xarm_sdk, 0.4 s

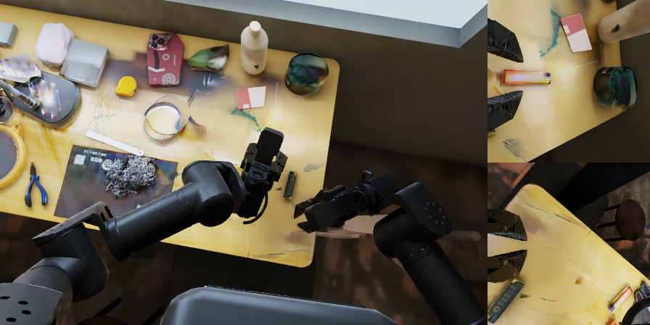R 228 -107 40, -27 42 -87, 83 55 0, 16. L 398 0 34, 60 -12 -79, -19 -98 0, 45. Camera 179 31 928, 19 3 -98, 17 -98 0
right.set_servo_cartesian([228.0, -107.0, 39.9, 179.9, -30.0, 123.4])
right.set_gripper_position(141)
left.set_servo_cartesian([398.2, 0.0, 33.6, 180.0, -37.7, -11.2])
left.set_gripper_position(402)

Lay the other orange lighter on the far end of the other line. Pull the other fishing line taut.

right.set_servo_cartesian([228.0, -105.1, 17.8, 180.1, -29.9, 123.3])
right.set_gripper_position(93)
left.set_servo_cartesian([397.6, 0.2, 16.7, 180.4, -38.0, -12.3])
left.set_gripper_position(327)
